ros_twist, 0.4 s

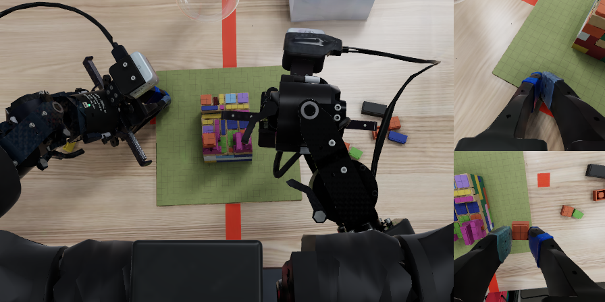R 245 -82 101, 29 -4 -96, -12 -99 1, 14. L 315 85 13, 38 -70 -61, -88 -48 0, 0. Camera -15 -2 849, 29 1 -96, -3 -100 -1

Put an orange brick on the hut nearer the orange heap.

right_twist: {linear: {x: -0.019, y: 0.130, z: -0.021}, angular: {x: 0.01, y: 0.00, z: 0.29}}
right_gripper: {position: 0.000}
left_twist: {linear: {x: 0.000, y: 0.000, z: 0.000}, angular: {x: 0.00, y: 0.00, z: 0.00}}
left_gripper: {position: 0.000}
